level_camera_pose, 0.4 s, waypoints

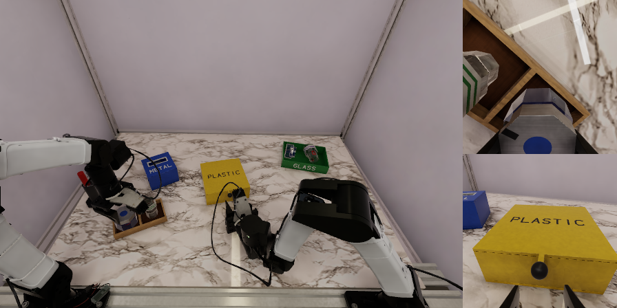R 17 593 449, -34 10 93, 94 -1 35, 40. L -322 583 394, 11 99 -9, -34 -5 -94, 58. Camera 643, 1 65 76, 100 -2 0
R504648362466510593594499535040 L419646349511599491466495406058

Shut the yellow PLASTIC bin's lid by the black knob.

R506645359465509593594502535040 L419646348511599490466495406017
